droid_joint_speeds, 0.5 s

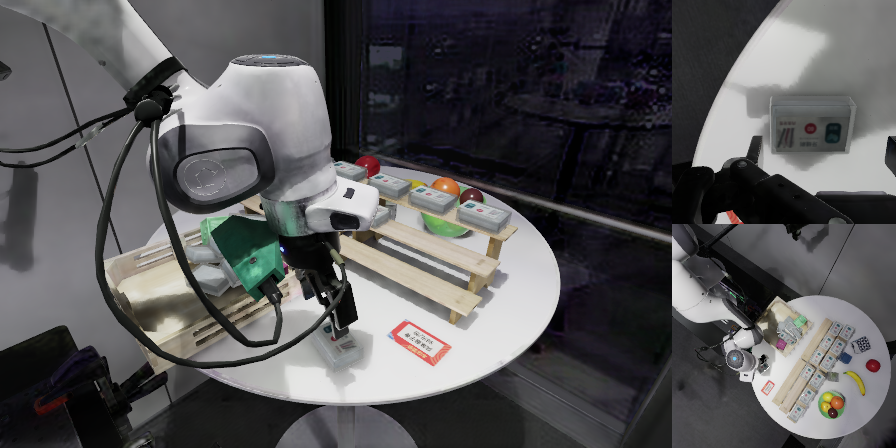R joints -14 5 -7 -145 6 157 -10, 465 -180 76, 13 -3 -99, 24 97 1, 83. Camera 200 -490 453, 60 64 -49, 73 -69 -1

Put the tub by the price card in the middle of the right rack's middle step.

[0.00, 0.20, 0.02, 0.02, 0.13, 0.18, -0.12, 0.00]
